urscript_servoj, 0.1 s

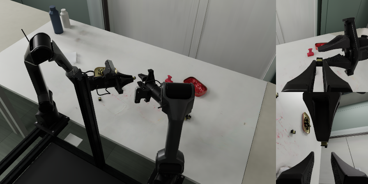R joints 27 103 -36 -42 -57 -59, 320 -3 156, 48 86 -18, 27 5 96, 34. L joints -45 94 -20 -1 -61 -5, 292 38 164, 75 -65 -16, -65 -76 2, 12. Camera -400 -388 925, 60 33 -72, 49 -87 0
servoj([0.4668, 1.7919, -0.6339, -0.7381, -0.9987, -1.0291]) # right
rq_move(169) # right
servoj([-0.7813, 1.6319, -0.3516, -0.0243, -1.0562, -0.0816]) # left
rq_move(224) # left

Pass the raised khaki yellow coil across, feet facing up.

rq_move(168) # right
servoj([-0.7795, 1.6369, -0.3394, -0.0188, -1.0686, -0.0770]) # left
rq_move(240) # left
